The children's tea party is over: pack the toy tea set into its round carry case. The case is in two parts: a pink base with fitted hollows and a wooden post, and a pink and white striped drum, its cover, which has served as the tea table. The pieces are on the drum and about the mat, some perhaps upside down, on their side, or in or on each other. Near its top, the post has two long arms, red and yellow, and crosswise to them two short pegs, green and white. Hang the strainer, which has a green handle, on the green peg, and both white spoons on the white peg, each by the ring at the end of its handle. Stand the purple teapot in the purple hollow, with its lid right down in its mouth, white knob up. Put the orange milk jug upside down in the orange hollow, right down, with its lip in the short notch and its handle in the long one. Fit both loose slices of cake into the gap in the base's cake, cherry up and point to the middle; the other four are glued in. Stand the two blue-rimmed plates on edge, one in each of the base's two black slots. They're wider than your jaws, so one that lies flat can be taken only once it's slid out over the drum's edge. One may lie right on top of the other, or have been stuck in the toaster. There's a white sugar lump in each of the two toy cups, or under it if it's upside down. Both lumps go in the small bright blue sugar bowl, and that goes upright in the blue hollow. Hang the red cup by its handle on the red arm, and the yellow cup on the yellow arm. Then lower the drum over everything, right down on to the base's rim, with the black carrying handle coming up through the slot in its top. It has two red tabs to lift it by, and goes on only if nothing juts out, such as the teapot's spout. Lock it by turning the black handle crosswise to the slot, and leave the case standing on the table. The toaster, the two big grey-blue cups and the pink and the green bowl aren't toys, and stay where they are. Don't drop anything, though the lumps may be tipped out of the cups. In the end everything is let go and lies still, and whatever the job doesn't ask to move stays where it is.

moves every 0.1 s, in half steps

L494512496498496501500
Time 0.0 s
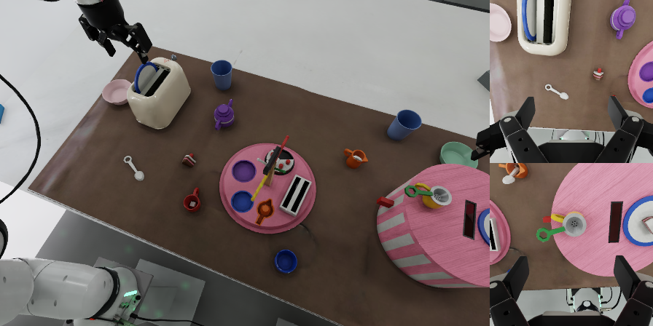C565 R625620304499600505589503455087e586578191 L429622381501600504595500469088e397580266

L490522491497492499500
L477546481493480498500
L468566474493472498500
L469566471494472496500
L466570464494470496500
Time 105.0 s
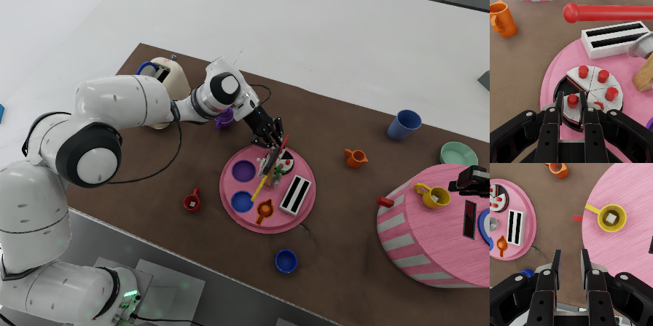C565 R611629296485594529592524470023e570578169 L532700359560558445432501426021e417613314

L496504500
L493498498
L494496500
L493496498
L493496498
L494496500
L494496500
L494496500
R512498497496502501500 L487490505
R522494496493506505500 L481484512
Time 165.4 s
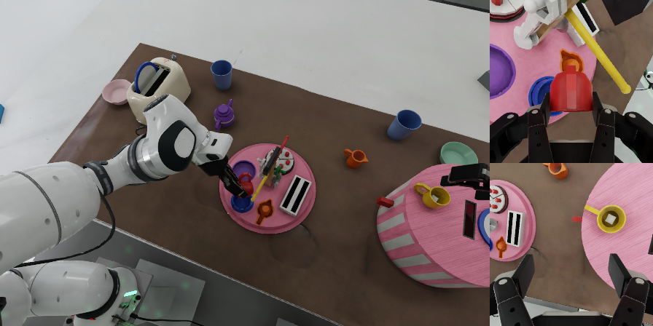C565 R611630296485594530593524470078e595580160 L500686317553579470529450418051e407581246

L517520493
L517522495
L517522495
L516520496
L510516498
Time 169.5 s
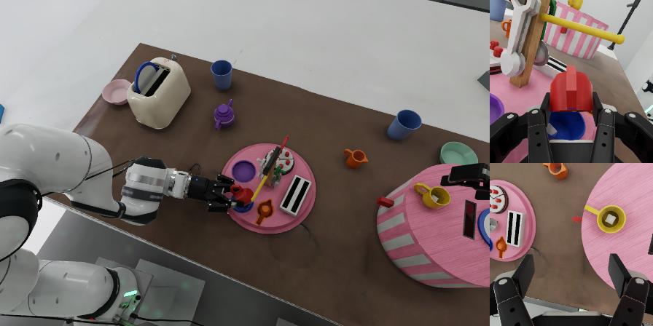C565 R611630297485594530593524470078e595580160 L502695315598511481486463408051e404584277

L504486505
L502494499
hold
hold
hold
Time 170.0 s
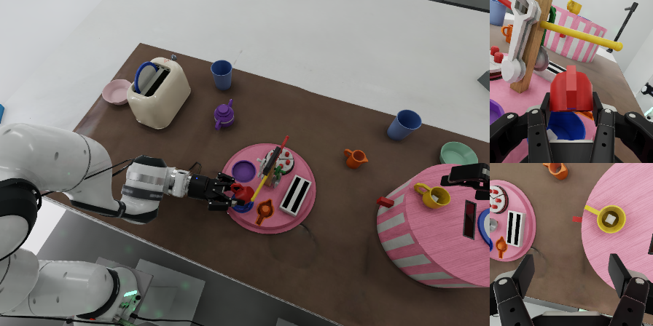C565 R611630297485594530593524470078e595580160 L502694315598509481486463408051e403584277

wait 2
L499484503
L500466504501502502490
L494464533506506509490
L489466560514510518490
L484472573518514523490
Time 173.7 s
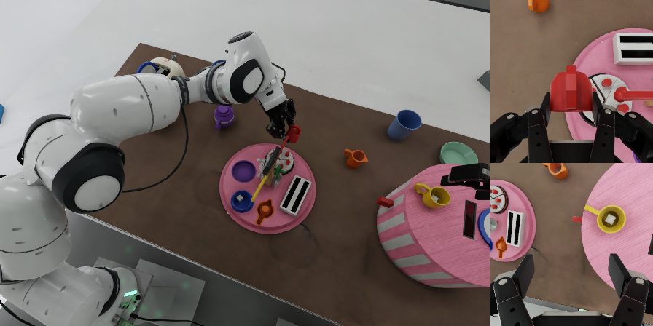C565 R611630297485594530593524470078e595580160 L538687365545584471451496413051e425605302

L470488490510498505490
L472488489510498503490
L473488487508498503490
L473488487507498502490
L477486490509498501490
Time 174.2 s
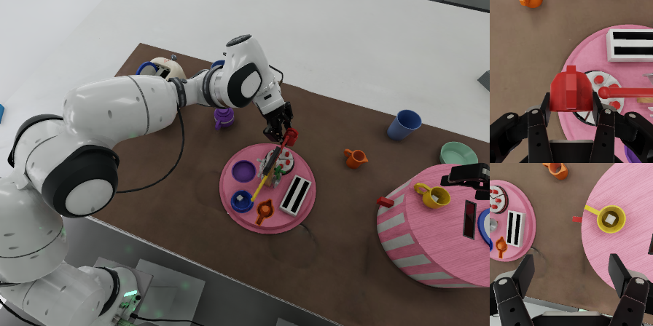C565 R611630297485594530593524470078e595580160 L536688363543585471451496413051e424602300

L481484495508498499490
L486484497508498499490
L487484501506498500490
L490484502506498500490
L490484502506498500490
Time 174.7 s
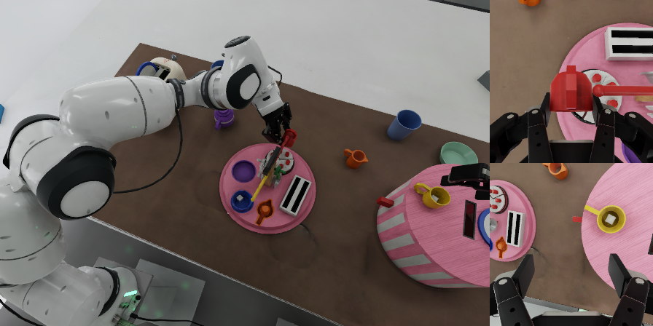C565 R611630297485594530593524470078e595580160 L535688362543586473451497413051e423601299

L489484500506498500490
L491488499
L493494498
hold
L501504502
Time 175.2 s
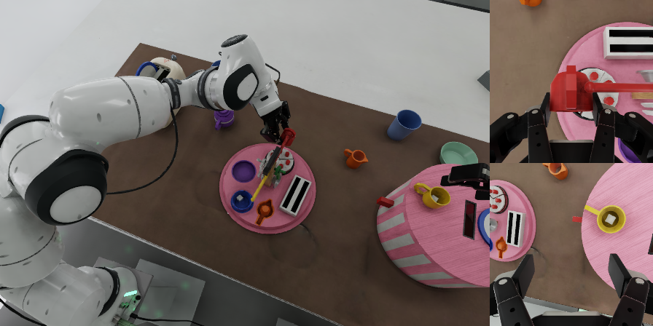C565 R611630297485594530593524470078e595580160 L533685362544587475452499412051e421599297

L501504504
L504504505
L504502505
L505502502
L505502502
L505502502
L505502502
L505502502
L505502502
L505502502
L505502502
L505502502
L505500502
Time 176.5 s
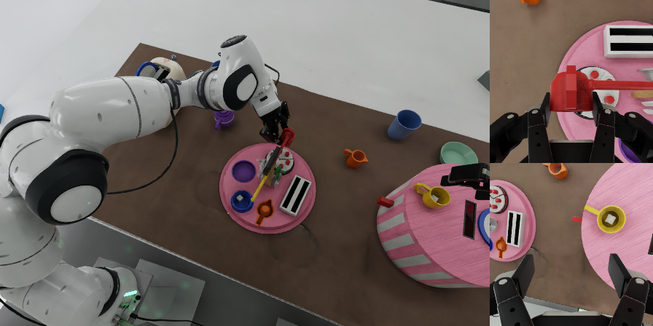C565 R611630297485594530593524470078e595580160 L533686362544586475452499412051e421599297

L505500502
L504498500
hold
hold
hold
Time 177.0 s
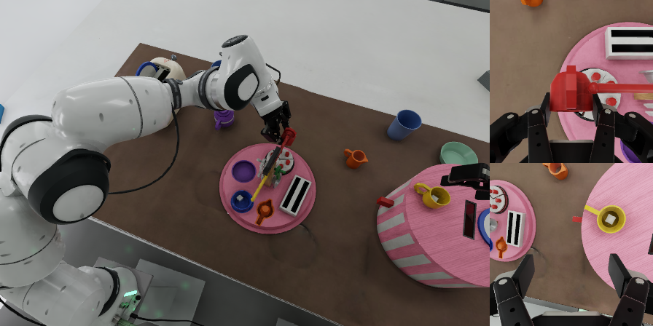C565 R611630297485594530593524470078e595580160 L534686362544586475452499412051e422599297

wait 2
L497502497
L496504495
L495504493
L495504493
L493504492
L492504490
L491504488
L491504488
L490504487
L490504487
L488504485
L488502485
L486502480
L482502477
L481500473
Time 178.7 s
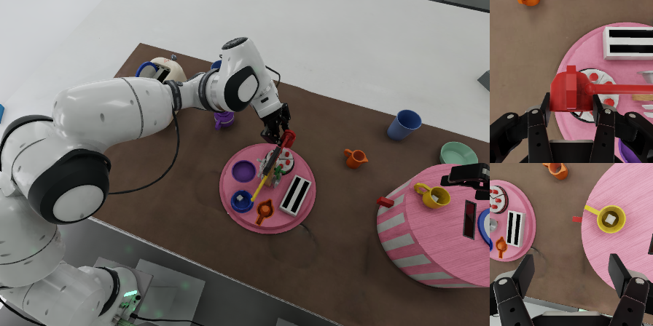C565 R611630297485594530593524470078e595580160 L534687361544586474452498413051e422599297

L477498470
L475496469
L474494467
L472494466
L472494466
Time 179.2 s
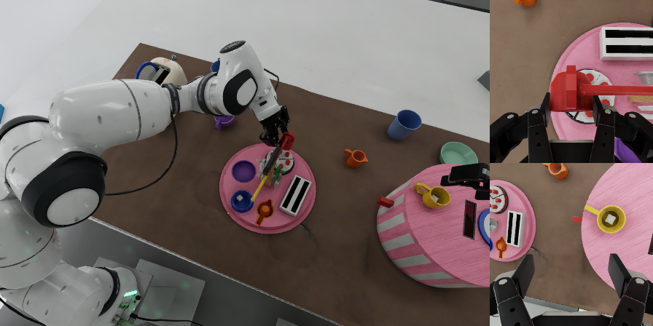C565 R611630297485594530593524470078e595580160 L533687359544586474452499412051e421597295

L469498460
L468502457
L468508457
L469510460
L471512464
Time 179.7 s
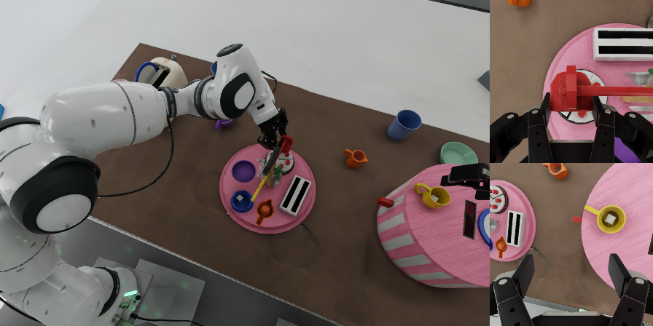C565 R611630297485594530593524470078e595580160 L531687356544586474452499412051e420595293

L472514466
L475510474
L477510475
L478510476
L479508478
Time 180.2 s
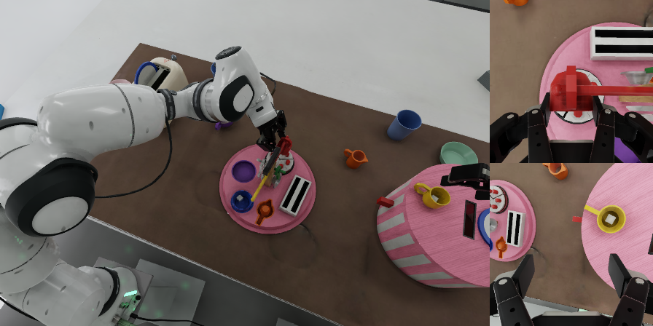C565 R611630296485594530593524470078e595580160 L531688355544586475452499412051e419594292

L479508478
L479508478
L480508478
L484506482
L489504489
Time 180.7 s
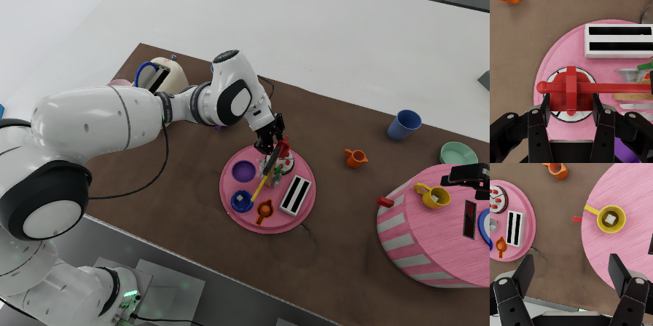C565 R611630296485594530593524470078e595580160 L529689352544586475452499412051e418593290

L494502496
hold
hold
hold
hold
L499500503499500498514
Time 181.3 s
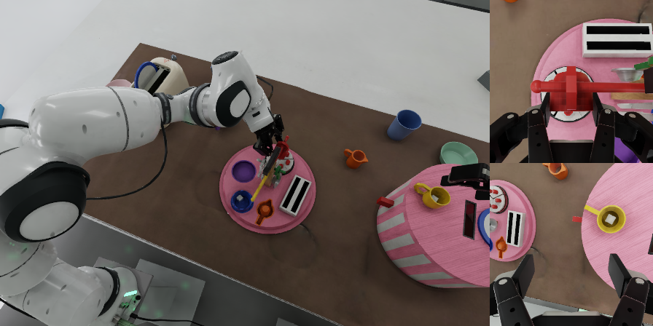C565 R611630296485594530593524470078e595580160 L528689352544586475452499412051e418593290

L499500503499500498514
L499500503500500500514
L501500502500500500508
hold
L504498500
